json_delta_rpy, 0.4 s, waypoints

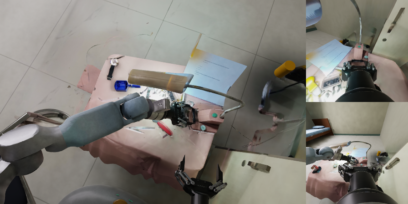R 427 -200 234, 82 14 -55, 15 -99 -2, 104. L 603 -149 27, 33 -72 -62, -91 -42 0, 64. Camera 357 -67 949, 25 10 -96, 38 -93 0

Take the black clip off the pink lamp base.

{"left": {"position": {"x": -2.4, "y": 11.2, "z": 16.3}, "rotation": {"roll": -0.5, "pitch": -0.4, "yaw": 0.2}, "grip": 0.49}}
